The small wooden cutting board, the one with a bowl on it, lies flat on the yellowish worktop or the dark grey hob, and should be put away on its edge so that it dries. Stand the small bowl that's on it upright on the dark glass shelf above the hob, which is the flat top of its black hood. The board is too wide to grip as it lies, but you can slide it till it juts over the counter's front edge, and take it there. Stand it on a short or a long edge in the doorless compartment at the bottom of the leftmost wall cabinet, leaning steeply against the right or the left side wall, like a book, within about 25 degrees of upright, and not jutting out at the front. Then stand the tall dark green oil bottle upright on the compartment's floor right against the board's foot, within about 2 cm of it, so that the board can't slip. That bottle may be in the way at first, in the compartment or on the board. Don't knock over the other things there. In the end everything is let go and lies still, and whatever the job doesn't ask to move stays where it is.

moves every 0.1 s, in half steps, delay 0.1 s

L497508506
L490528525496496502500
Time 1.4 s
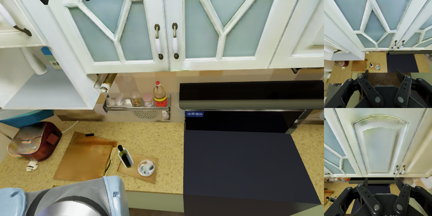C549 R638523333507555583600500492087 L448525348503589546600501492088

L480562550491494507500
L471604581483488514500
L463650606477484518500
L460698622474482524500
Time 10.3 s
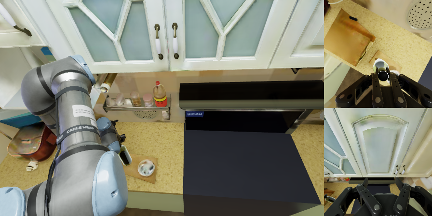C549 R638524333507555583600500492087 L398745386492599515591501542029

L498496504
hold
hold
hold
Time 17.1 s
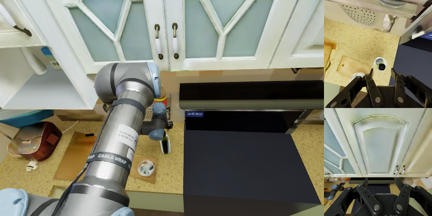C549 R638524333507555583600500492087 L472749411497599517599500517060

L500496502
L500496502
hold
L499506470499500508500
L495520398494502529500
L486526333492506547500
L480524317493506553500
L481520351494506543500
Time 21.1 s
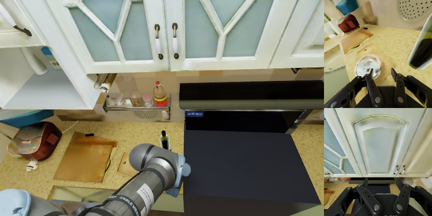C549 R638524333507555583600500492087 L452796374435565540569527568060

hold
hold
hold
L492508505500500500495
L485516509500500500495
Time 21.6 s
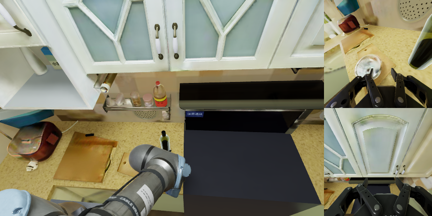C549 R638524333507555583600500492087 L452796374435565540568527568060

L477522514500500500495
L471526519
L473524516
L471524517500500500495
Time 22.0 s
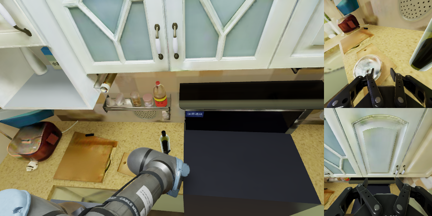C549 R638524333507555583600500492087 L450799375435564540568526568055

L473524516500500500495
L473524518500500500495
L473524518
L475522516
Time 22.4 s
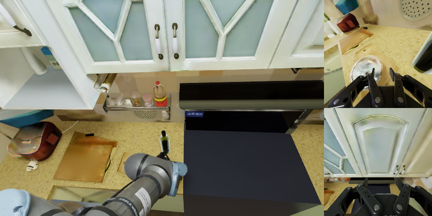C549 R638524333507555583600500492087 L447802377435564540568526568051

L477520514
L479518512
L481516512
L487512509
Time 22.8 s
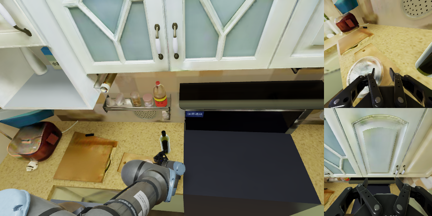C549 R638524333507555583600500492087 L444804379435564540568526568050

L491508507500500500460
L494504505500500500460
L496502502500500500460
hold
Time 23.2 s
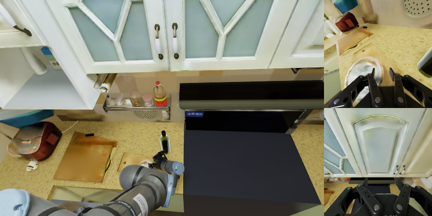C549 R638524333507555583600500492087 L443805380435564540568526568043

L498500500500500500464
L500500500500500500479
L500500500500500498486
L500500500500500498486
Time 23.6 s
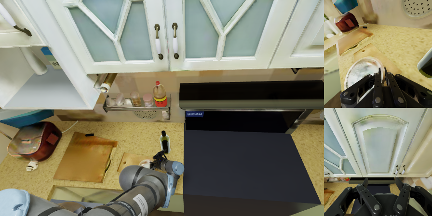C549 R638524333507555583600500492087 L443805380435564540568526568014

L500500500500500498486
hold
L500488500
L500476500
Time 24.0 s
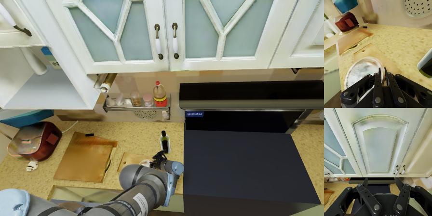C549 R638524333507555583600500492087 L443805380435564540568526568014

L500464500
L500456504
L502462504
L502472504
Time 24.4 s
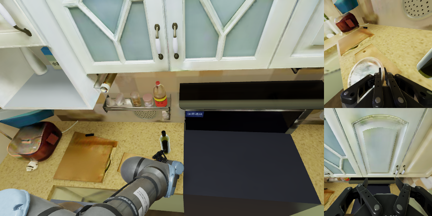C549 R638524333507555583600500492087 L442802380435565540568526568012

L502482504
L502490504
L500494504
L500496504
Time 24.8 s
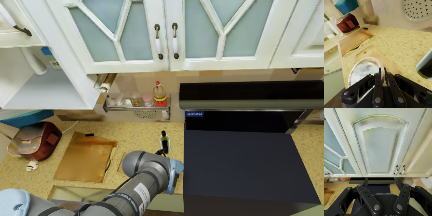C549 R638524333507555583600500492087 L442800380435565540568526568012

L500498504
hold
hold
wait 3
L511492507500504502490
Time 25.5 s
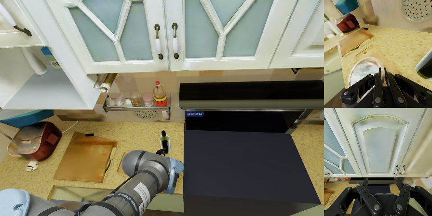C549 R638524333507555583600500492087 L443799380435565540568526568012

L539470515500510504490
L582436525501522506490
L633394535503534510490
L684352536505546512490
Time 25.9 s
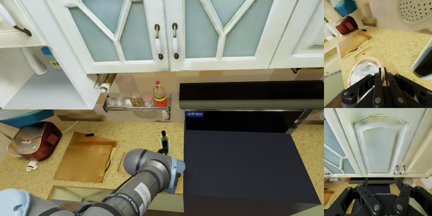C549 R638524333507555583600500492087 L447796382436564543571527565012

L655374527505540510490
L684346514507546511490
L702320497507550513490
L666352490507540511490
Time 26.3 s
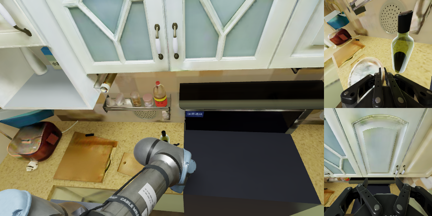C549 R638524333507555583600500492087 L467780386442560555580529552012

L682328474507544511490
L685318456509546511490
L645354459507536509490
L642350448507536509490
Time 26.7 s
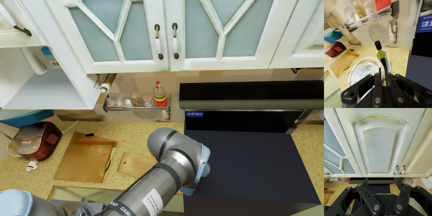C549 R638524333507555583600500492087 L489760384451556567587531538012

L624364445507532507490
L600386449505526508490
L569418462504520504490
L542448474502512504490
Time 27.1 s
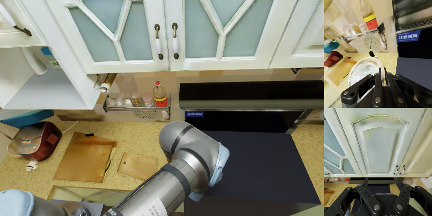C549 R638524333507555583600500492087 L504743378459552575590534526012

L521472486502506502490
L509486493
L504494496
L502496498
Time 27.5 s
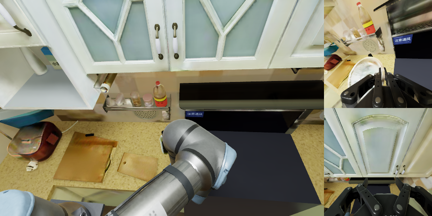C549 R638524333507555583600500492087 L508739376461551577591534523012

hold
L527472516502504500490
L592400560504514498490
L676296611510526495490
L664310604508524495490
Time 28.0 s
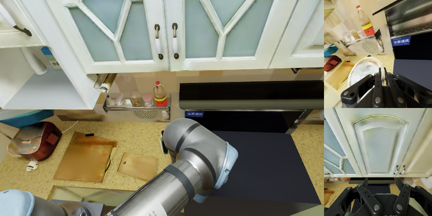C549 R638524333507555583600500492087 L512734378463551578592534522012

L627346579506518497490
L663280594510526497490
L624326570508520499490
L672238590514528497490
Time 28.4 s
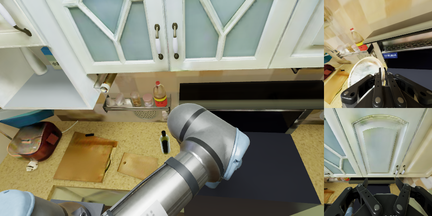C549 R638524333507555583600500492087 L531711390472548583594532514012

L634290569512522499490
L649248570514526499490
L609308549510520499490
L594326538510518499490
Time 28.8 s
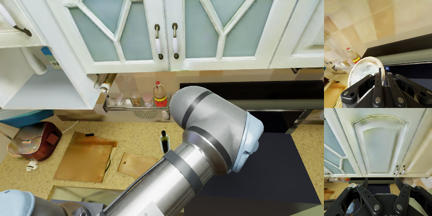C549 R638524333507555583600500492087 L549684400481544588595530506012

L562382523506512499490
L537424513504506500490
L521458506
L510480503
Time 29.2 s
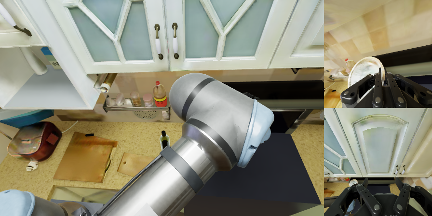C549 R638524333507555583600500492087 L558668404486541590595530501012

L504490502
L502496500
hold
hold
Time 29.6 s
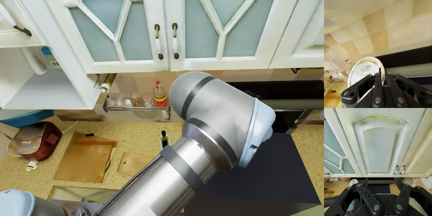C549 R638524333507555583600500492087 L559666404486541590595530501012

L509504513498504500490
L532520545490510503490
L560542591480522504490
L582566637470532507490
L597580672462542505490
L601578690460548503490
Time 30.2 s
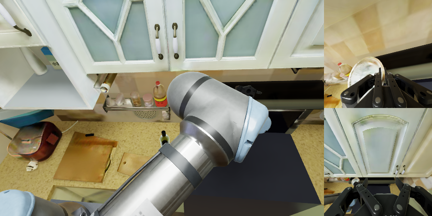C549 R638524333507555583600500492087 L565669413492547588595531492012

L592568687462550501490
L574554664466548501490
L553538626474538500490
L531524582482526500490
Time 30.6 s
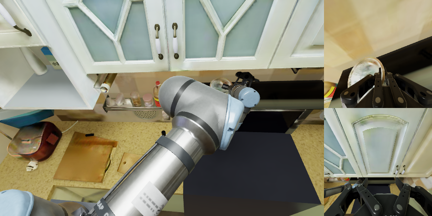C549 R638524333507555583600500492087 L577677435509560579591529469012

L516516547490516499490
L506510524494508501490
L501508510
L498508504
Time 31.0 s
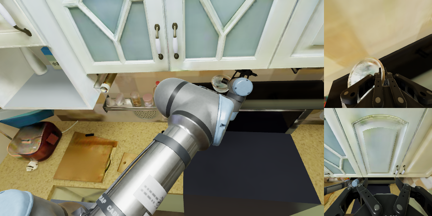C549 R638524333507555583600500492087 L580679443515564575588526459012

L498508500
L498508500
L498506500
L498506500
L498506500
L498506498
L498506498
L498506498
L498506498
L498518498
L498530498
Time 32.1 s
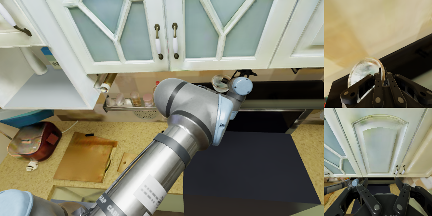C549 R638524333507555583600500492087 L580679443515565575587527459012

L498540500
L498532502
L498528502
L500520502
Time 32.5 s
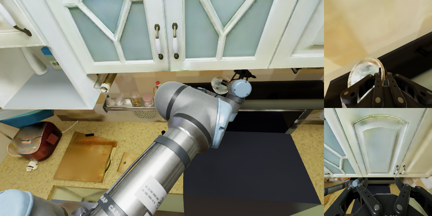C549 R638524333507555583600500492087 L580683443515565574587527459012

L500516500
L500514500
L500510500
L500508500
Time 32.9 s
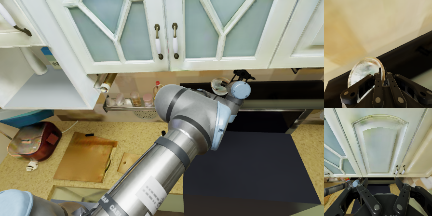C549 R638524333507555583600500492087 L580685443515565574587527459012

L500504500500500500534
L500504500500500500534
L500504500500500500534
L500504498500500500534
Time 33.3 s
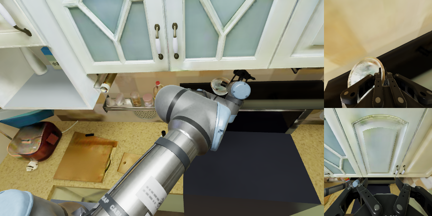C549 R638524333507555583600500492087 L580686443515565575587527459017

L500500500500500500523
L500500500500500500508
L497492492
L496482482
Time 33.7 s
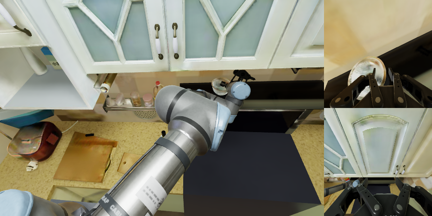C549 R638524333507555583600500492087 L580686443515565575587527459045

L494474476
L496462472
L495460468
L496468474
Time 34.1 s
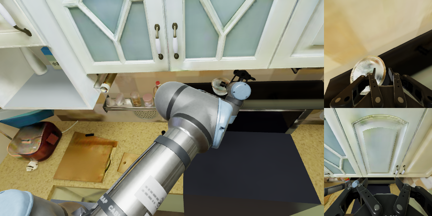C549 R638524333507555583600500492087 L579684441515565574587527459045

L496468474506500495540
L496468472510500495540
L495464470513500493540
L495462468515500493540
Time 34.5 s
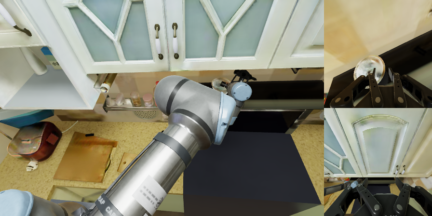C549 R638524333507555583600500492087 L579681437516564575587527459052

L495460466515500493529
L498466472513500493514
L498474480510500495500
L499482488506500497500
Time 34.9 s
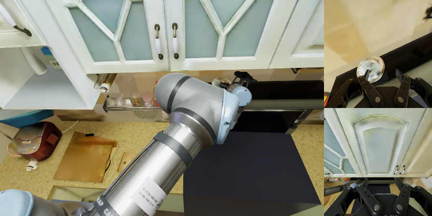C549 R638524333507555583600500492087 L578677434518559579588526461086

L499488494
L502492498
L502494500
L502494500
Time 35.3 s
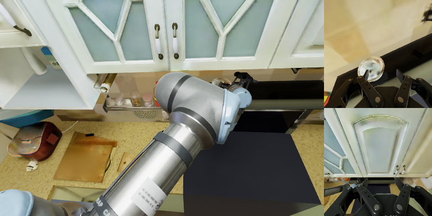C549 R638524333507555583600500492087 L578676433518557580588526461088

L502494500
L502494500
L502494500
L502494502
L502494502
L502496502
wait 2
L494500499
L474504496499502510500
L445512489494506523500
L406522478489510537500
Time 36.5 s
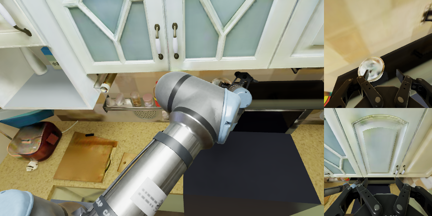C549 R638524333507555583600500492087 L577675432518557580588527461088

L367528465484514552500
L331532446477518562500
L301530425472522571500
L279526403468526577500
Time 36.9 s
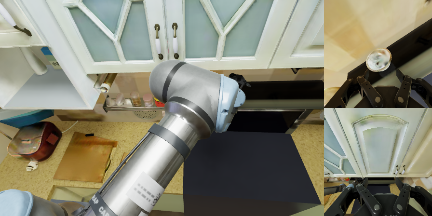C549 R638524333507555583600500492087 L563678429510565576579541454088

L263520382463530579500
L315512402471524561500
L314506390469524559500
L317500379467526555500
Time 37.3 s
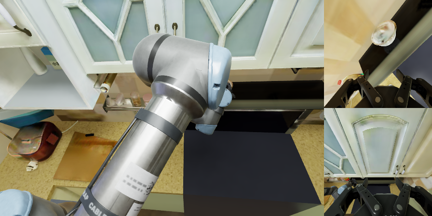C549 R638524333507555583600500492087 L537681417496575566558555440088

L314496365464528553500
L322492363464526551500
L345490375468524543500
L381490402475518532500
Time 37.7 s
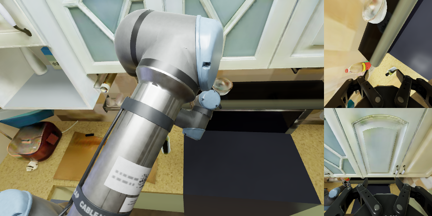C549 R638524333507555583600500492087 L516681402485581556538557427088

L422494434484512521500
L454496460489508511500
L476498480495504506500
L487500489
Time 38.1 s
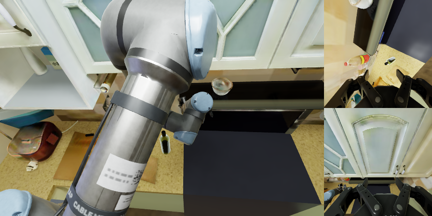C549 R638524333507555583600500492087 L505680392480584550527554421088

L494500495
L496500498
hold
L492506505
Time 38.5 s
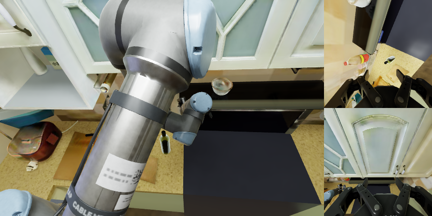C549 R638524333507555583600500492087 L504679392479584550526554420088

L481522518496500502500
L463548539490502505500
L437582566485506509500
L407616590479508512500
L375650609473512514500
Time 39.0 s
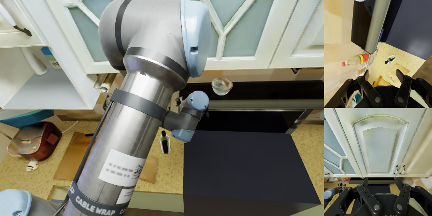C549 R638524333507555583600500492087 L500684396478585548525552418088

L340682622467514515500
L366648596473512510500
L339670594471514511500
L311690591467516509500
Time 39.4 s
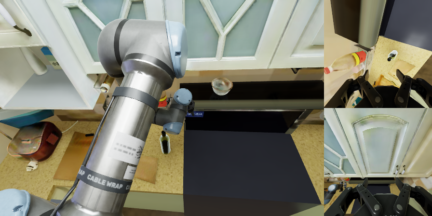C549 R638524333507555583600500492087 L484702410475589539517544412088

L343656568472514506500
L311684564468516505500
L357638542476512502500
L320672536472516500500
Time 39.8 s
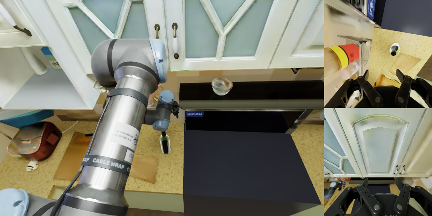C549 R638524333507555583600500492087 L464722419475592529510533406088

L283702525468518497500
L319668514474516498500
L289694498471518494500
L345644489480514496500
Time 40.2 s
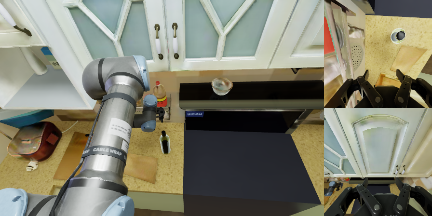C549 R638524333507555583600500492087 L442743424476595520504522402088

L315672472477516492500
L295694449475518488500
L331660452479516490500
L317676431479518486500
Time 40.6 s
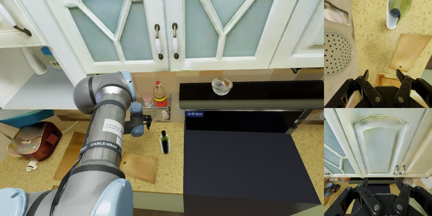C549 R638524333507555583600500492087 L419763422480597512498512401088

L316682411481520484500
L355644424485516485500
L353652406486516483500
L360650394486516483500
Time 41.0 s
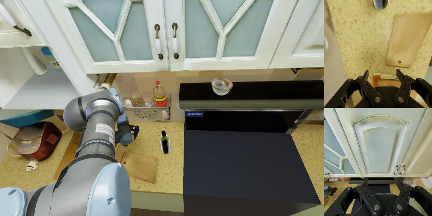C549 R638524333507555583600500492087 L398783414487599506491504401088

L365652381488516481500
L377646376490516481500
L398628382492514483500
L421604400495512484500
